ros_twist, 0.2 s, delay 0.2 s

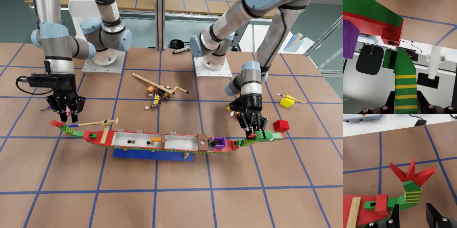R 552 -339 190, 70 0 -71, -7 -100 -7, 37. L 625 370 200, 96 -12 -24, 7 97 -23, 29. Camera 816 17 706, -50 7 -86, 2 100 6

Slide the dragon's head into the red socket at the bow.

right_twist: {linear: {x: 0.000, y: 0.000, z: 0.000}, angular: {x: 0.00, y: 0.00, z: 0.00}}
right_gripper: {position: 0.037}
left_twist: {linear: {x: -0.001, y: 0.000, z: -0.008}, angular: {x: 0.00, y: -0.01, z: -0.01}}
left_gripper: {position: 0.000}
